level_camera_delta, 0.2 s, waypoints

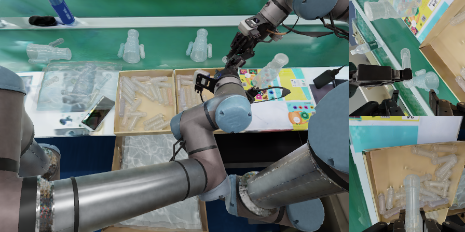R 224 551 439, -49 83 -27, 6 -27 -96, 23. L 186 514 381, 16 54 83, -56 74 -37, 50. Camera 757, 2 94 35, 100 -2 0

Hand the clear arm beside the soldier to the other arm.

R446472513475522502477 L500500500500500500499
